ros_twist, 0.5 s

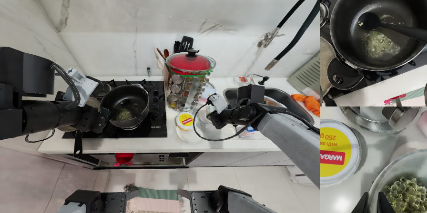R 324 -249 123, 52 23 -82, 51 -86 8, 10. L 259 205 270, 62 -6 -78, -32 -93 -18, 98. Camera 59 -3 554, 60 -2 -80, -1 -100 1

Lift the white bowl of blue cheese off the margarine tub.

right_twist: {linear: {x: 0.021, y: -0.083, z: -0.075}, angular: {x: -0.02, y: 0.00, z: 0.14}}
right_gripper: {position: 0.000}
left_twist: {linear: {x: -0.008, y: -0.061, z: -0.032}, angular: {x: 0.16, y: -0.18, z: -0.32}}
left_gripper: {position: 0.098}
